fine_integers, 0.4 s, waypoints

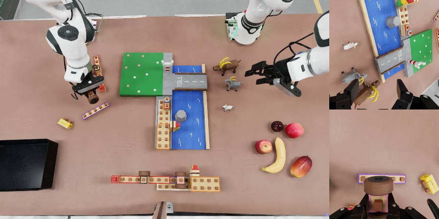R 459 -347 154, 27 -10 -96, 55 -80 24, 32. L 464 386 319, -22 -49 -84, -23 -81 54, 68. Camera 855 34 1047, -33 -1 -94, 0 100 -2
45949,-34670,15440,28002,9011,3393,3170,46370,38560,31894,25571,-3809,-2036,6785

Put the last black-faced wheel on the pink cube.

47212,-39929,14115,29119,8960,2031,13,46787,41769,33239,26358,-3444,-1754,6734
